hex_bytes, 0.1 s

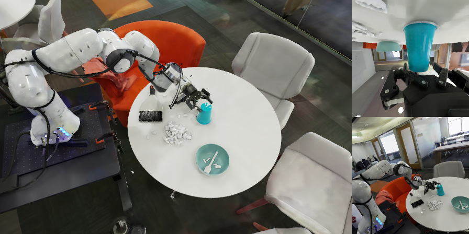R 190 956 713, 65 17 -74, 75 0 66, 88. Camera 1062, 1 83 56, 100 -2 0

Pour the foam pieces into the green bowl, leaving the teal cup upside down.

7297FA7AD800800800000
